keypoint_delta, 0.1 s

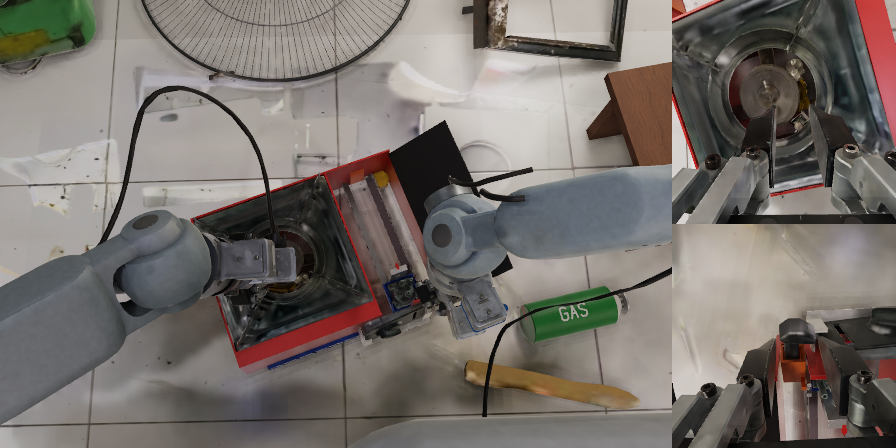R 161 1080 206, 3 100 -7, -94 1 -35, 30. L -91 984 234, 29 94 19, 7 18 -98, 22. Camera 1183, 0 96 30, 100 0 0

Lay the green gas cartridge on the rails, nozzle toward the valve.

R503484497496499497504499501 L500500500500499504500501496
